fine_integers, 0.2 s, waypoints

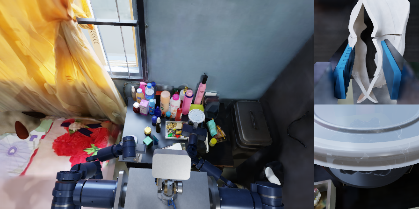R 551 -208 92, 90 -19 -39, -21 -98 0, 91. L 312 199 43, 11 -1 -99, -2 -100 1, 23. Camera -103 36 1265, 55 3 -83, 6 -100 1
55091,-20822,9224,25160,-2593,16577,9082,31170,19929,4270,31248,-371,1763,2266

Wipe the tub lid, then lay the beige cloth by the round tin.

57013,-21551,9034,25028,-2898,16494,5081,31136,19548,3329,31292,-369,1743,0
